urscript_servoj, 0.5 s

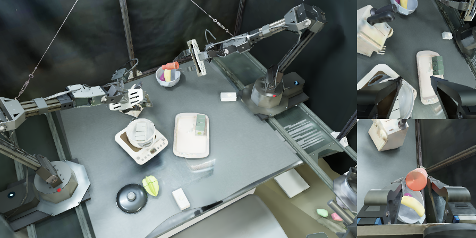R joints -35 -19 51 3 -5 125, 226 -132 189, 50 71 -49, 72 -4 69, 32. L joints 12 -16 38 3 24 -52, 85 81 180, 15 -67 -73, -52 -68 52, 46. Camera -617 302 1005, 55 -29 -78, -46 -89 0
servoj([-0.6127, -0.3294, 0.8984, 0.0602, -0.0805, 2.1886]) # right
rq_move(124) # right
servoj([0.2181, -0.2738, 0.6608, 0.0487, 0.4199, -0.9105]) # left
rq_move(67) # left

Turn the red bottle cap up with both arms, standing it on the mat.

servoj([-0.5691, -0.3429, 0.9820, -0.0218, -0.3590, 2.1021]) # right
rq_move(255) # right
servoj([0.2407, -0.3127, 0.7523, 0.1561, 0.1242, -0.9781]) # left
rq_move(66) # left
